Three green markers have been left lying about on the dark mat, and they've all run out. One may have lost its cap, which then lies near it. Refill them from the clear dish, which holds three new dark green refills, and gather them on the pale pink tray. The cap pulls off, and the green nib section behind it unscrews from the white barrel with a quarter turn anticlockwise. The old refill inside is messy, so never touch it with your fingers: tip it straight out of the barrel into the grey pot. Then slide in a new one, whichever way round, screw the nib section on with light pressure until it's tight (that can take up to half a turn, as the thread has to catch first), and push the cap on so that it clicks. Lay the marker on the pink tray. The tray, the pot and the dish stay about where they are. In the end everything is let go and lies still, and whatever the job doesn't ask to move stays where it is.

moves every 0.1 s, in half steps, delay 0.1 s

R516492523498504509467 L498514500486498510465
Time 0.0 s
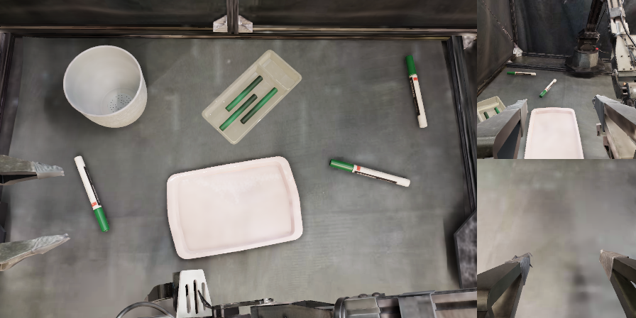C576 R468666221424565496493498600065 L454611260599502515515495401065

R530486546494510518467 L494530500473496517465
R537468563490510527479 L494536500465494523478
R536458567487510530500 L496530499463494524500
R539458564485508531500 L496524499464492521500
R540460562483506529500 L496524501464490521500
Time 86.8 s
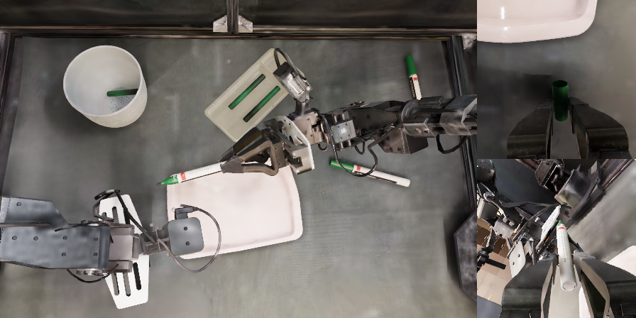C576 R495646279404504474487579560013 L459669249503600500522499402012

L502424539499496502490
L499428546
L498430550500494500490
L499432552500494500490
L499432552500496502490
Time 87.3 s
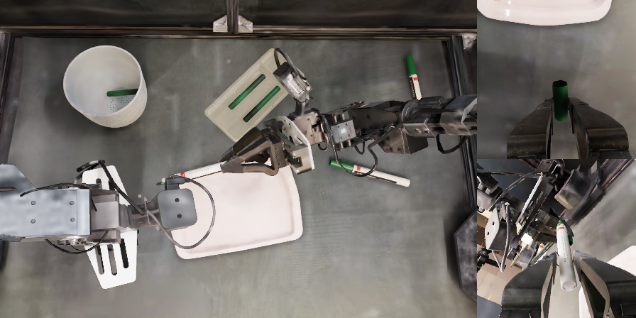C576 R495646279404504474487579560013 L457654259499600499524499403012

L499432554500496502490
L515438552
L532446554500496500490
L541466539
L537486526
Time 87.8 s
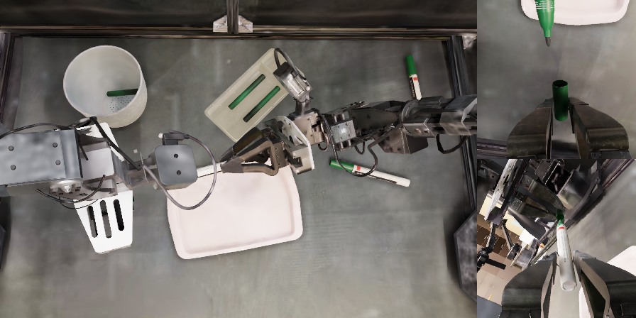C576 R495646279404504474487579560013 L460644268498600498526499403012

L533496514
L528496512
L526498512
L524496513
L524498513
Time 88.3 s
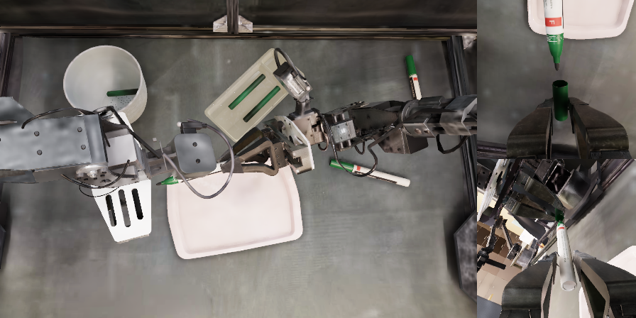C576 R495646279404504474487579560013 L464644269498600498525499403012

L521498511
L517498508
L510496508
L508496506
L508496506
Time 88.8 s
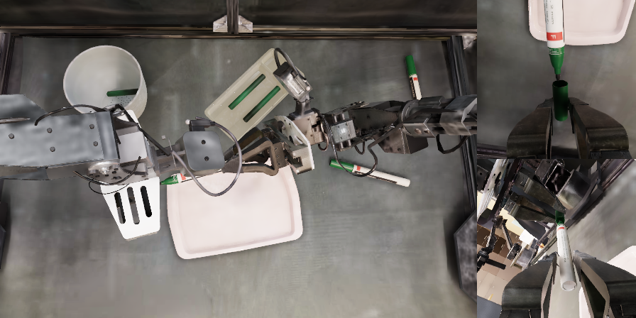C576 R495646279404504474487579560013 L466645270497600498525499403012

L508496506
L506498507
L503498505
hold
hold
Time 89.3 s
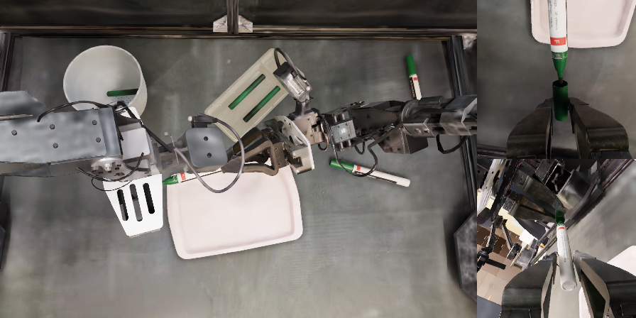C576 R495646279404504474487579560013 L467644271498600498526499403012

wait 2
L506500500500504500490
L511500503500508500490
L513502503498510500490
L513502503498506500490
L513500503
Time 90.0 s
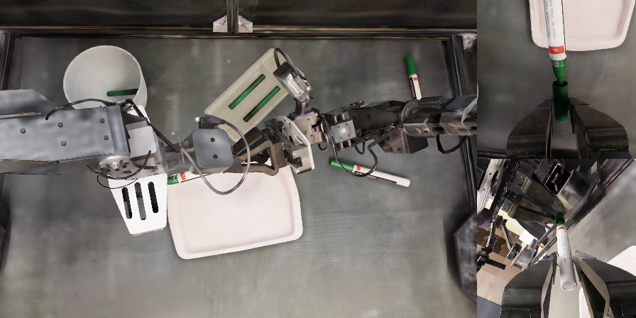C576 R495646279404504474487579560013 L469644272498600498521499402012

L515500502
L517500502
L515500502
L515500502
L515500502501496498490
